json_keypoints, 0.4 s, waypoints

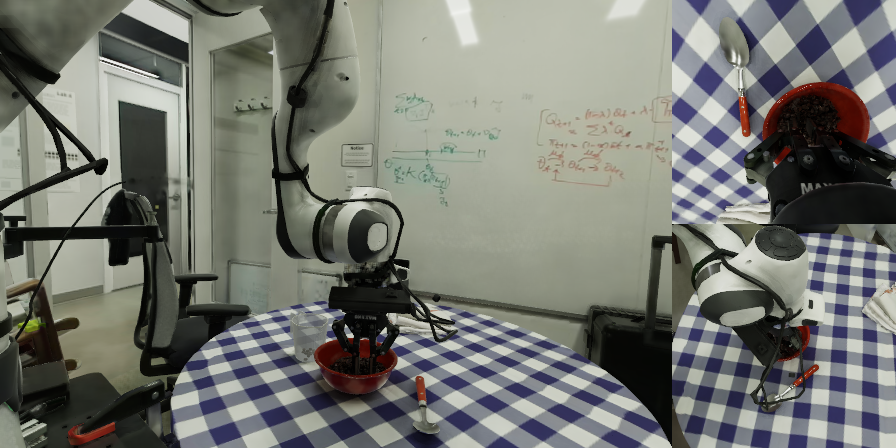R 550 -8 38, -1 0 -100, -53 85 1, 22. Camera 19 -385 374, 76 65 -9, 65 -76 2
{"arm": {"points": [551.8, -7.9, 157.5, 561.3, -26.0, 37.4, 538.9, 9.7, 37.7]}}

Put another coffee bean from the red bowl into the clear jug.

{"arm": {"points": [555.5, -7.6, 153.8, 566.2, -25.8, 33.8, 543.8, 9.9, 33.8]}}
